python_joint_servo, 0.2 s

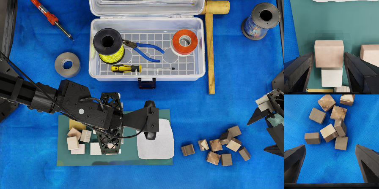R joints 31 -41 55 1 48 -1, -121 -264 150, -24 40 -88, 86 51 0, 61. L joints -14 17 19 0 54 -17, -94 88 33, 0 -2 -100, -100 -4 0, 33. Camera -159 6 785, 20 1 -98, 1 -100 -1
right.servo_j([0.547, -0.710, 0.962, 0.014, 0.829, -0.011])
right.gripper.move(0.061)
left.servo_j([-0.245, 0.289, 0.327, 0.001, 0.941, -0.293])
left.gripper.move(0.033)

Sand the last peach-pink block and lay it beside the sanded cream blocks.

right.servo_j([0.550, -0.706, 0.960, 0.016, 0.829, -0.006])
right.gripper.move(0.062)
left.servo_j([-0.254, 0.300, 0.338, 0.000, 0.920, -0.293])
left.gripper.move(0.000)
